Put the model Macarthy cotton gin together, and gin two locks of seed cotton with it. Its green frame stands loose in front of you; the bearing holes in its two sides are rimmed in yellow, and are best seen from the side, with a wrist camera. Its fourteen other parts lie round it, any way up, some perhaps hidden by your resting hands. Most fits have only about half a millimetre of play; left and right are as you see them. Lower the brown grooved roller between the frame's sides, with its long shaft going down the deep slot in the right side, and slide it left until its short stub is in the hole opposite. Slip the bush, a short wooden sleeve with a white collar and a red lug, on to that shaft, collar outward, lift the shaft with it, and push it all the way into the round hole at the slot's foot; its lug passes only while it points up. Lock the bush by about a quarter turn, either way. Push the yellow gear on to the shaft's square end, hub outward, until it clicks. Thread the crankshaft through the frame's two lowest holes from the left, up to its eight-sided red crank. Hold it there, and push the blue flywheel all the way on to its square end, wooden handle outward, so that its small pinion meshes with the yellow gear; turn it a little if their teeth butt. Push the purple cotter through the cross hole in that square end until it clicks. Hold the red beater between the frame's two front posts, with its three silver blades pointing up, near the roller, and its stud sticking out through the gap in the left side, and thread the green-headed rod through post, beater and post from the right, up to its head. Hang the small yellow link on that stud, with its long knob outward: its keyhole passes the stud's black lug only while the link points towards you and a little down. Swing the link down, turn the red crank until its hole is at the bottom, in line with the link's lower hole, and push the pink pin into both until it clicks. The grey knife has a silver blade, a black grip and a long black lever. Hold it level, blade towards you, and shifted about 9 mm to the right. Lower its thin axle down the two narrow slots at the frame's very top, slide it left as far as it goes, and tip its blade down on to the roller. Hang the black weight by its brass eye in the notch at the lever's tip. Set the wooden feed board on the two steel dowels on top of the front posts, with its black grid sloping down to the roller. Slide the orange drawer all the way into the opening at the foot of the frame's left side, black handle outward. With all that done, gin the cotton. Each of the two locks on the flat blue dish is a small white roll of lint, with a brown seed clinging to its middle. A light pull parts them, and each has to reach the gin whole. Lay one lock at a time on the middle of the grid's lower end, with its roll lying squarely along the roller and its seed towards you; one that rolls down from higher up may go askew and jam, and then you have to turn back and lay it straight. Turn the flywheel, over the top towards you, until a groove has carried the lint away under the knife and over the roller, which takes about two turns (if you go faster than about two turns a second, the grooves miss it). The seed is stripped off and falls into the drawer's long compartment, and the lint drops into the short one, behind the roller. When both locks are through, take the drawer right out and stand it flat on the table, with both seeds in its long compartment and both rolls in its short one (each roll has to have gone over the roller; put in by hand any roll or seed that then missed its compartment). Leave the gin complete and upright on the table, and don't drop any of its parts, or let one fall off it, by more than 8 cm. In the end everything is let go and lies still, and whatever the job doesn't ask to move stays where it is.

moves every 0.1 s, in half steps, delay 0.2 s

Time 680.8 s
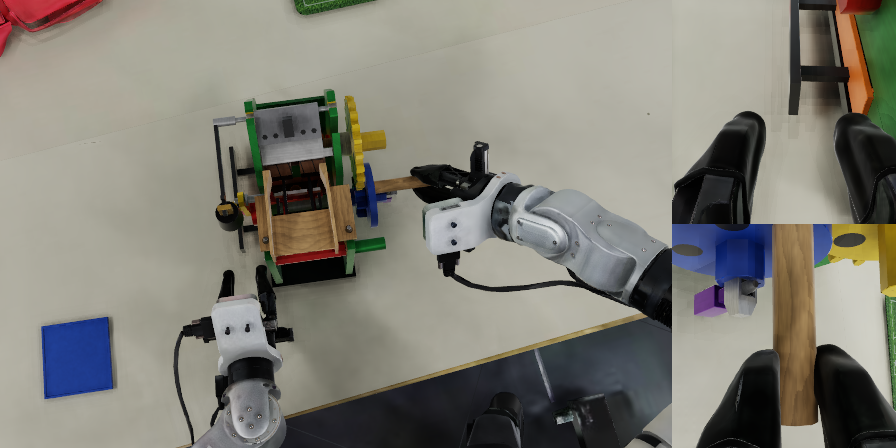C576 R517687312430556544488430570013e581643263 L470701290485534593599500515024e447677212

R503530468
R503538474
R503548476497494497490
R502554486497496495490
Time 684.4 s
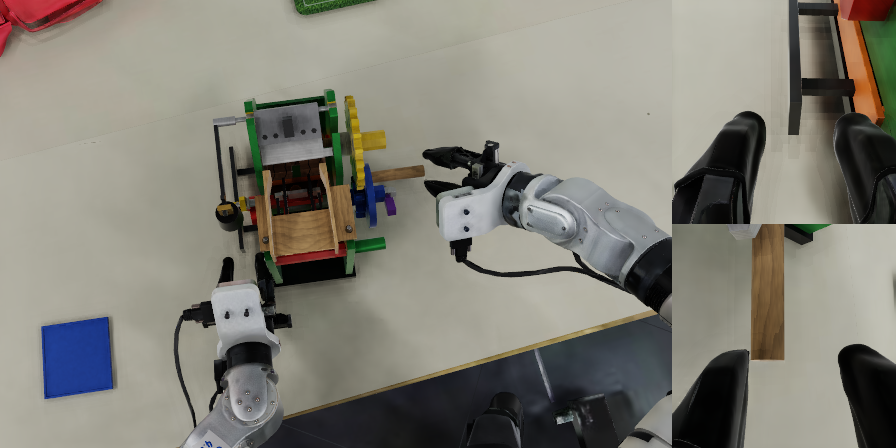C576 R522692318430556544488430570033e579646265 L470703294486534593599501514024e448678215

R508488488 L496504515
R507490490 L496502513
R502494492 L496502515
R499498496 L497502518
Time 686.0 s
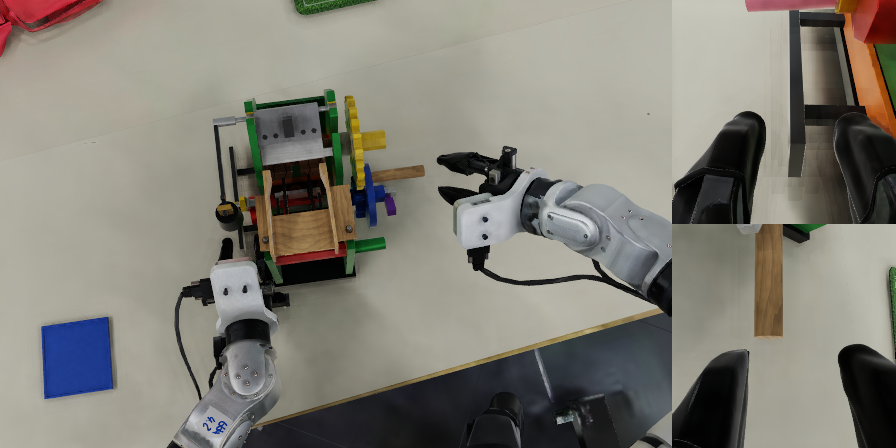C576 R525689316429556543488430570033e582644262 L469705300486534593599501515024e450679219

L500500500499500502476
L500500500500500500476
L500500500500500500488
L502500501498500499495
L500500500498500499495
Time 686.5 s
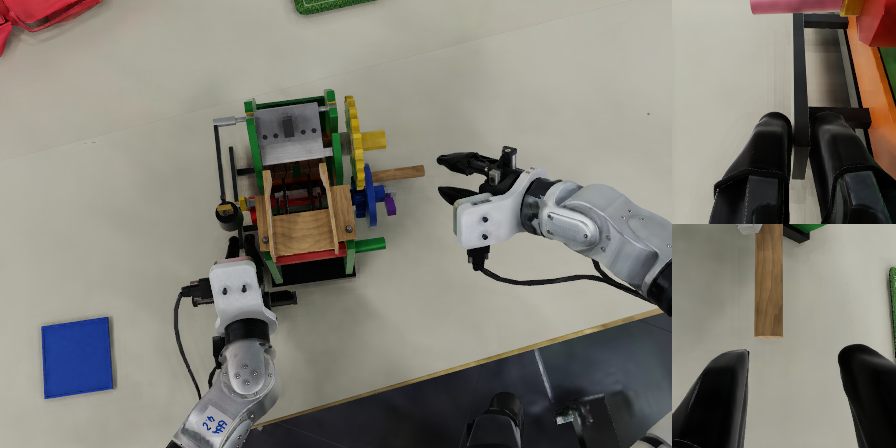C576 R525689316429556543488430570033e582644262 L468704300485534593599501515005e450679219

L501502498498500499495
L502502499
hold
hold
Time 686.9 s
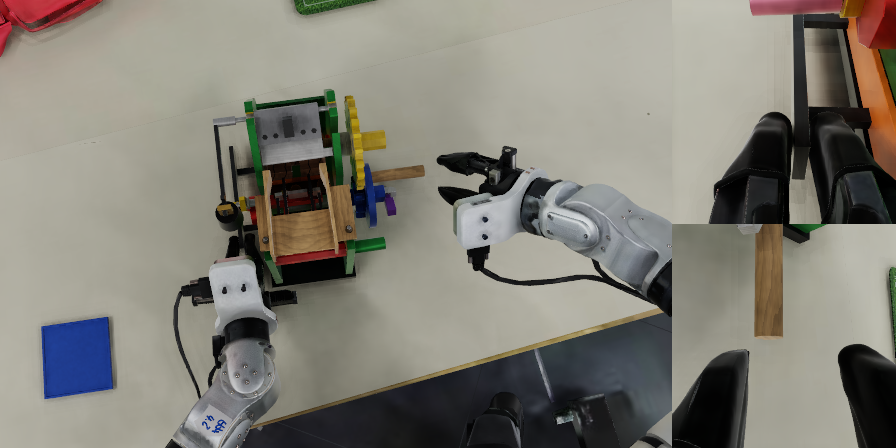C576 R525689316429556543488430570033e582644262 L468704300485534593599501515005e450678219

hold
L486500498
L471498498502500501495
L450498494
L432498491
L424498491
L424498491
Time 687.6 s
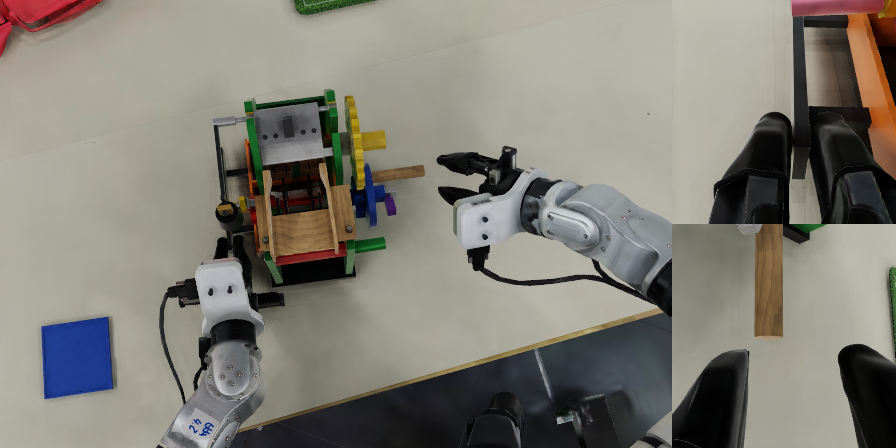C576 R525689316429556543488430570033e582644262 L463704299486534593599501514005e448677217

L422498490
L420498490
L422500490
L410502487501492502495
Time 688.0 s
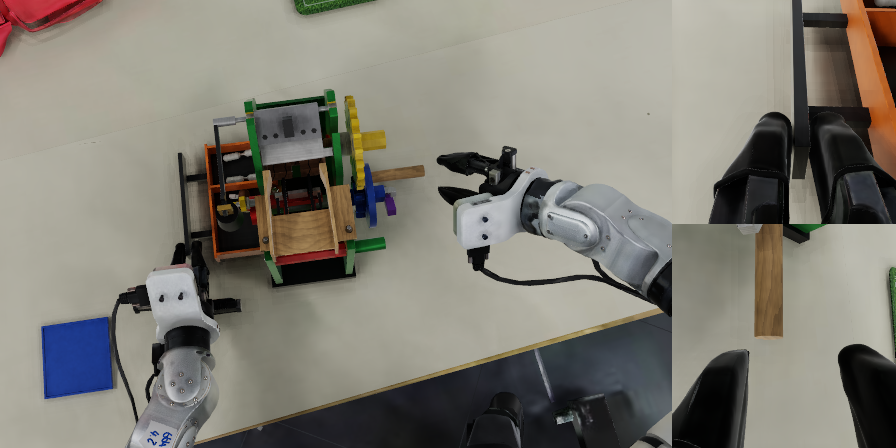C576 R525689316429556543488430570033e582644262 L452704298488534593599500512005e444673214

L394504484500486508494
L378508482499480512494
L381516480496474515493
L390522479495470517493
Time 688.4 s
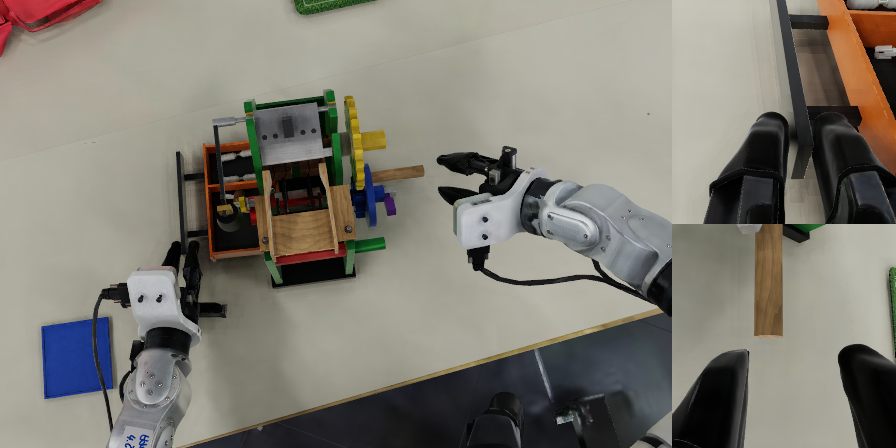C576 R525689316429556543488430570033e582644262 L451705298503532595600492499007e443672213

L396520478493466519493
L398518479492466521493
L400518478490468520518
L398516477490468520518
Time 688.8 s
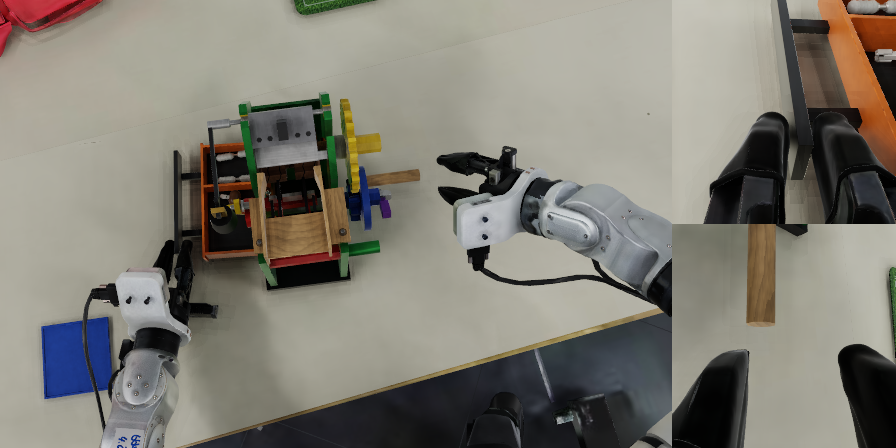C576 R525689316429556543488430570033e582644262 L450705299505529595600491498007e443672213

L405516477488468519512
L417516476489472518500
L419516477489474516500
L419516477489474516500
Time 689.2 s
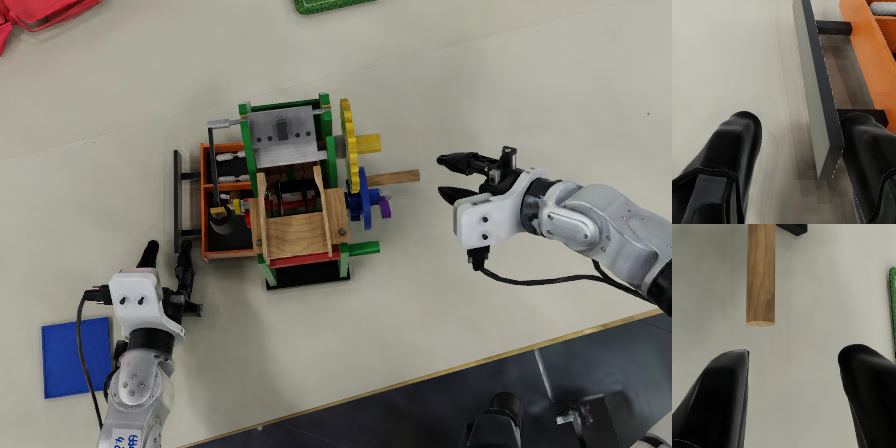C576 R525689316429556543488430570033e582644262 L447705299501529596600492501027e443672212

L419516477489474516500
L423508455489474516500
L424502437489474516500
L500500500500500500500
L500500500500500500500
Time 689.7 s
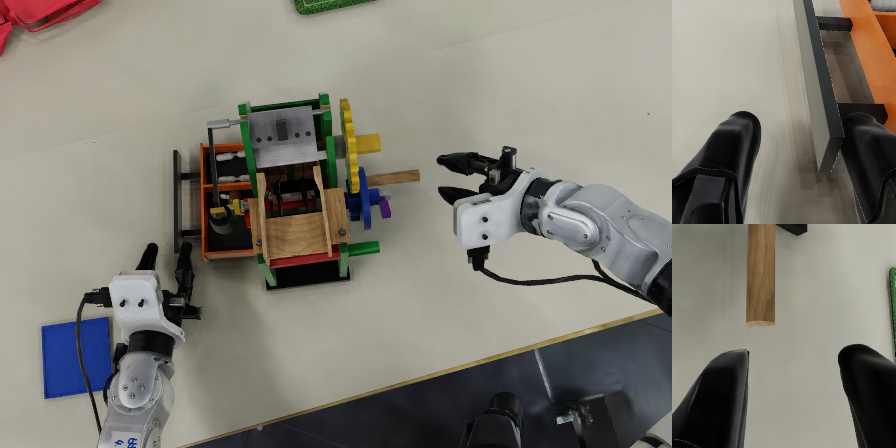C576 R525689316429556543488430570033e582644262 L447707297498532595600492504027e443672212

L488504521502488499500
L487504496499494504500
L487502496
L487502496
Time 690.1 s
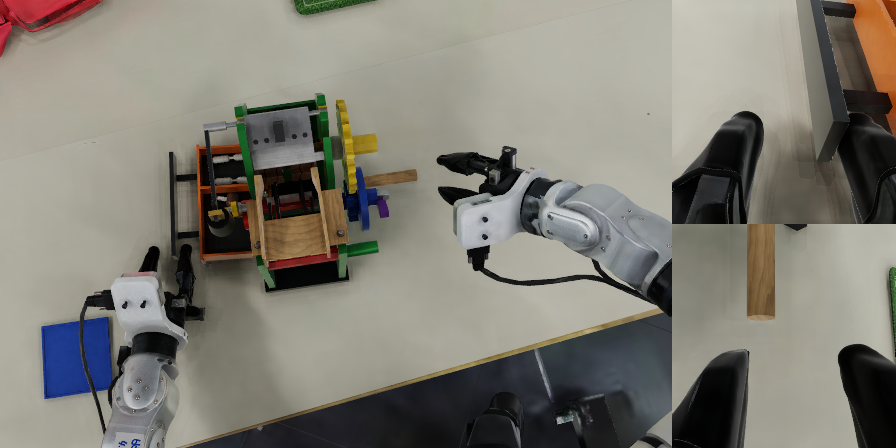C576 R525689316429556543488430570033e582644262 L447706297498531595600492505026e443672212

L487502496
L487502496
L491488474
L495476451
L503452459509508507500
L516428488521524506500
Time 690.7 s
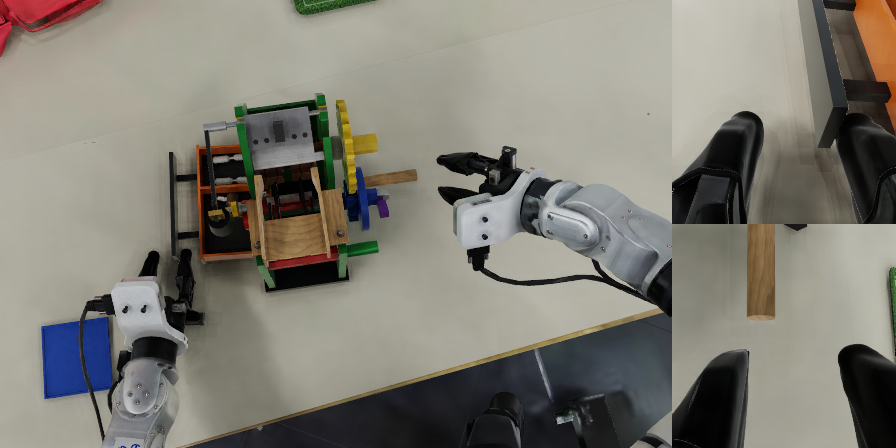C576 R525689316429556543488430570033e582644262 L446706294497533594600494505026e443671210

L528424512526538510500
L522434517523538513500
L524448517518542516500
L525456515515544515500
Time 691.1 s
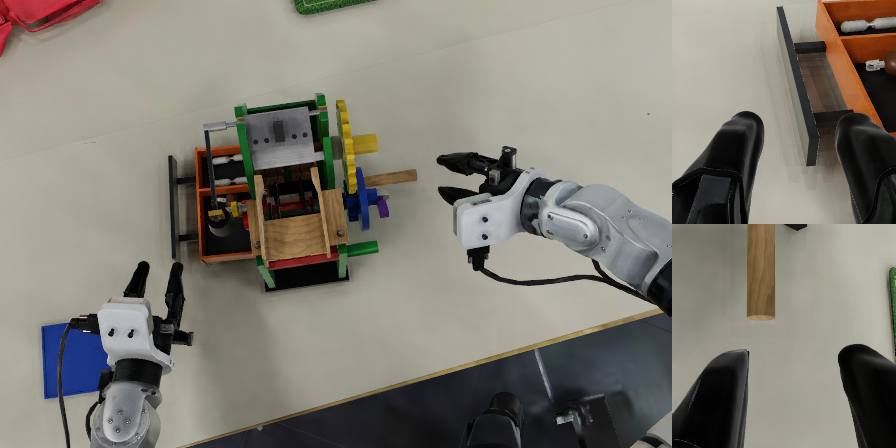C576 R525689316429556543488430570033e582644262 L448696291509523597600500490025e440665206

L527464516507546512500
L526470518503546511500
L516482523500544508500
L507494525496542505500
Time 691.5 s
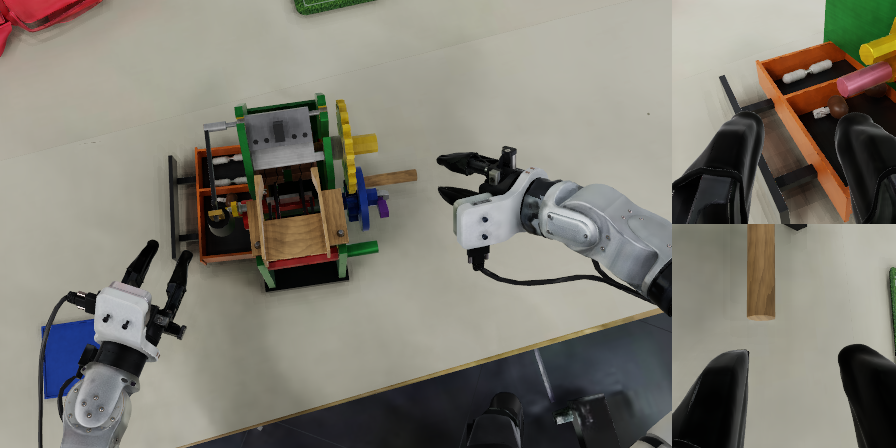C576 R525689316429556543488430570033e582644262 L452689294530518594594508468025e439663209

L499502516495528503500
L499512512491526502500
L504514509490528499500
L504514514490528497500
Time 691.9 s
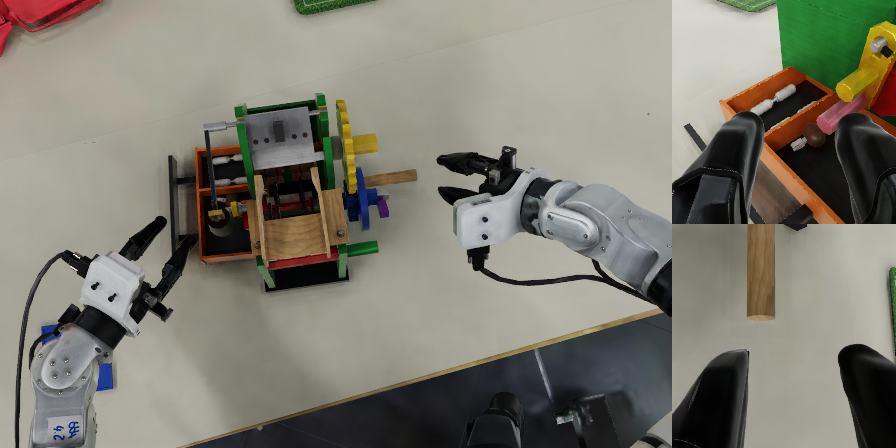C576 R525689316429556543488430570033e582644262 L453687299551521583584510446025e440664218

L505516505488526497500
L508516502488524497500
L510514501488524497500
L510510503492522498500
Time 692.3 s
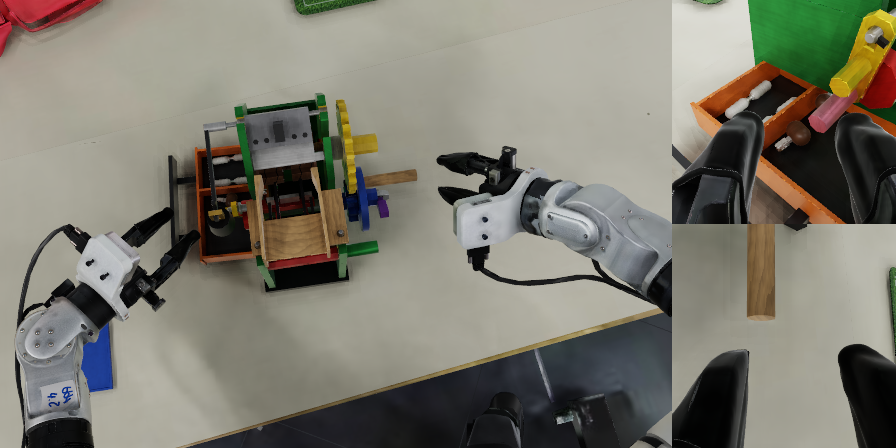C576 R525689316429556543488430570033e582644262 L454689301563523574575505434025e442665226

L504508501494512500500
L499504498498506501500
L503500497
L504498499
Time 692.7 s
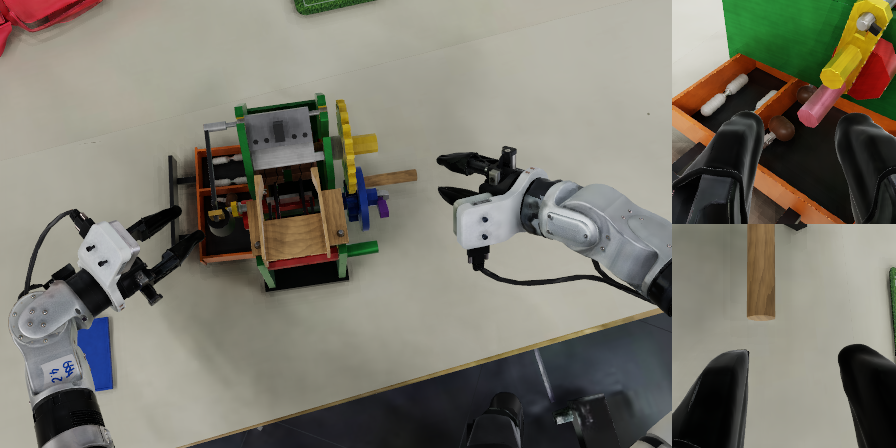C576 R525689316429556543488430570033e582644262 L455691301570525567569501427025e445665232

L508496500
L508496500
L506496502
L504496501
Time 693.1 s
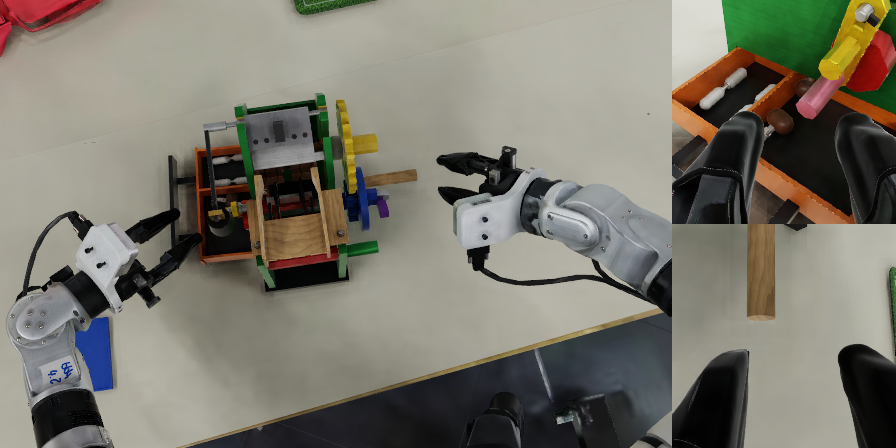C576 R525689316429556543488430570033e582644262 L455691301570526566568501427025e445665232

hold
hold
hold
hold
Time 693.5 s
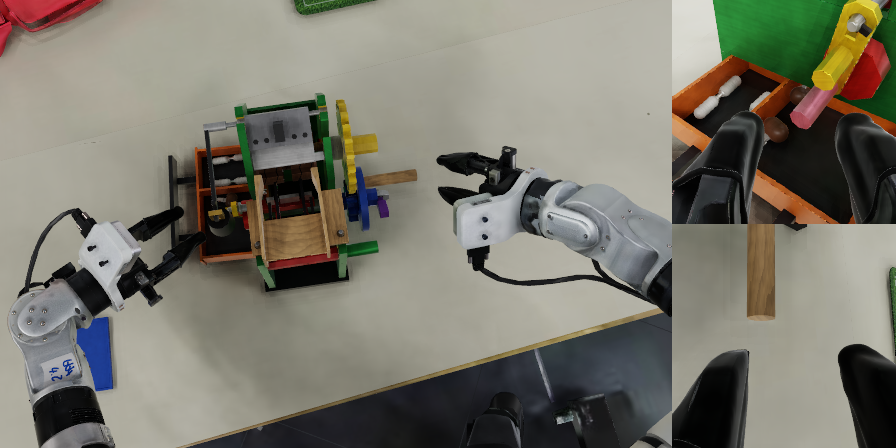C576 R525689316429556543488430570033e582644262 L456690301572525565567502426025e444665231

L495494490496484493500
L492488483494470486500
L500474479495462480500
L506464487499460481500
L500470485498458485500
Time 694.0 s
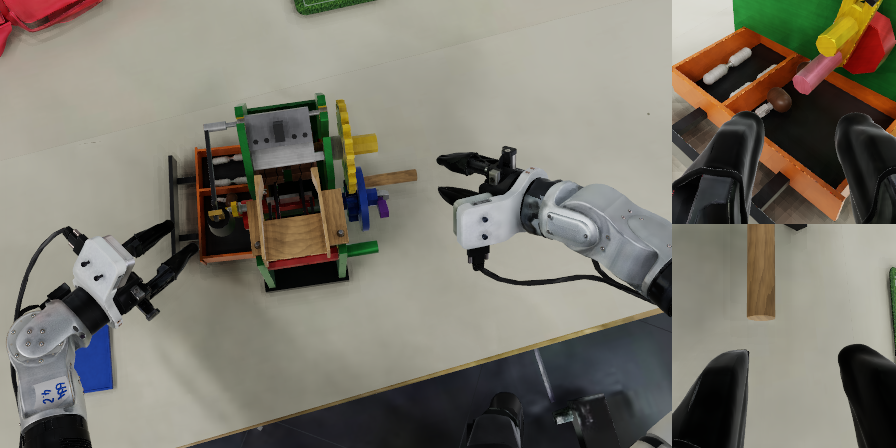C576 R525689316429556543488430570033e582644262 L454692297564527572575496434025e441664224

L500474485499456489500
L496488486498454493500
L495500488498456493500
L491516489497456497500
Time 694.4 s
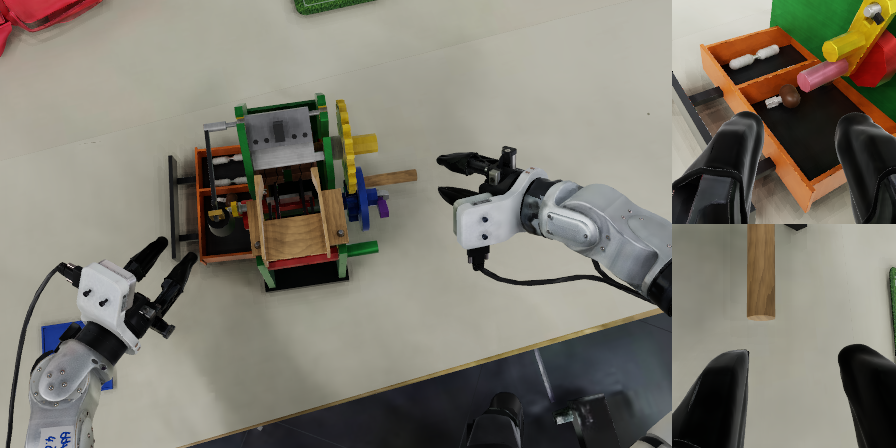C576 R525689316429556543488430570033e582644262 L453690293542528587591489460025e438661211

L486524490498454501500
L485530487498454508500
L488536484497456512500
L490544493496458515500
